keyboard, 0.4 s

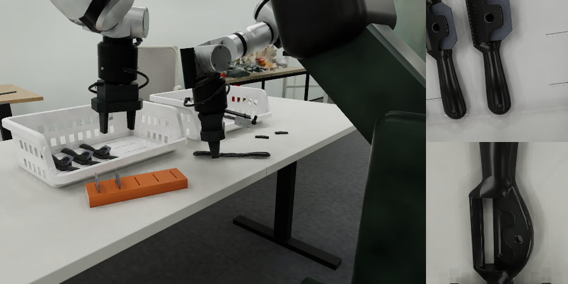R 4 290 852, 10 99 -1, -4 0 -100, 44. L -230 201 780, -10 99 6, 76 4 65, 58. Camera 307, 0 30 95, 100 0 0

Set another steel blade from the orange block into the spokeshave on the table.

R> d9 r28 k1 q10 j7
